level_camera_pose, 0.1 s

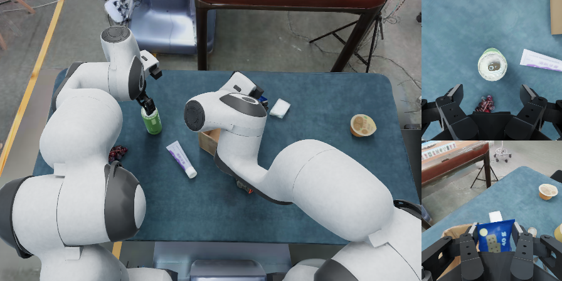R 152 822 511, 55 64 54, 70 -1 -71, 46. L -220 918 544, 0 100 -1, 71 0 -70, 80. Camera 1126, 1 91 41, 100 -2 0
R538705378555564554570499429046 L445730386500600499571500430080

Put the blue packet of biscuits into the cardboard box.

R533707389545559567583500444046
